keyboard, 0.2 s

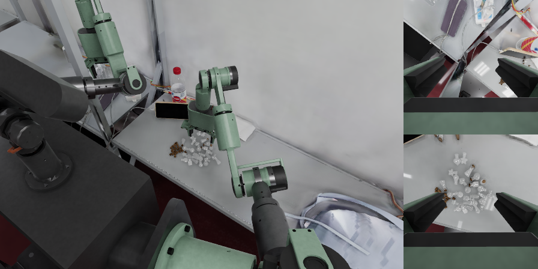R -1 854 677, -2 99 15, 94 7 -33, 75. L -364 713 867, 0 100 0, 99 0 13, 75. Camera 953, 0 78 63, 100 0 0

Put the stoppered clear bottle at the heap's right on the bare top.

R> d6 f5 w3 k1 q1 x39
